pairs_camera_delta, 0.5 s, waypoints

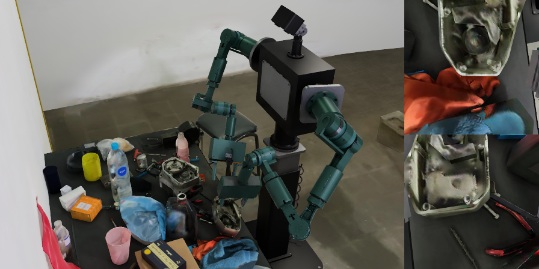R 92 188 1871, -13 99 -4, -94 -14 -30, 80. L 119 273 1731, -17 62 76, 98 1 20, 80. Camera 1391, 0 -83 -56

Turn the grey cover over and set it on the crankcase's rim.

R: position x=-15 y=+42 z=-5 rotation rx=-0.6 ry=-3.2 rz=+3.3 grip=-34 | L: position x=-21 y=+25 z=+32 rotation rx=-1.7 ry=-7.0 rz=+7.5 grip=-34
